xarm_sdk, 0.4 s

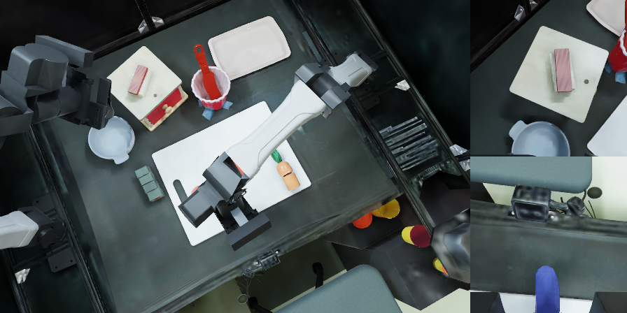R -187 23 51, -58 1 -81, -7 100 6, 22. L 157 185 211, 37 -41 -83, -75 -67 0, 74. Camera -194 26 852, 18 -10 -98, -47 -88 0
right.set_servo_cartesian([-186.7, 23.5, 50.7, 175.7, -35.3, -173.4])
right.set_gripper_position(251)
left.set_servo_cartesian([157.4, 185.4, 210.8, -179.8, -33.7, -48.4])
left.set_gripper_position(850)

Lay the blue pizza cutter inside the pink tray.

right.set_servo_cartesian([-185.9, 21.4, 84.2, 172.8, -35.4, -171.6])
right.set_gripper_position(0)
left.set_servo_cartesian([157.4, 185.5, 210.8, -180.0, -33.7, -48.3])
